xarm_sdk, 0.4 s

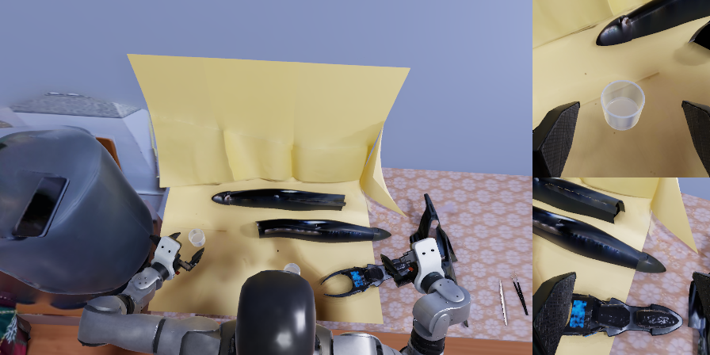R 231 -276 182, 73 33 -60, 39 -92 -2, 82. L 251 232 72, 78 -43 -46, -47 -88 2, 74. Camera -23 21 1053, 44 2 -90, 7 -100 1
right.set_servo_cartesian([230.9, -276.1, 181.6, -177.7, -53.1, 21.2])
right.set_gripper_position(850)
left.set_servo_cartesian([250.8, 231.7, 71.6, 177.4, -62.8, -25.8])
left.set_gripper_position(765)

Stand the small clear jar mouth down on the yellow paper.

right.set_servo_cartesian([230.9, -276.1, 181.7, -177.8, -53.1, 21.2])
left.set_servo_cartesian([247.0, 238.2, 67.8, 178.6, -61.5, -25.9])
left.set_gripper_position(773)
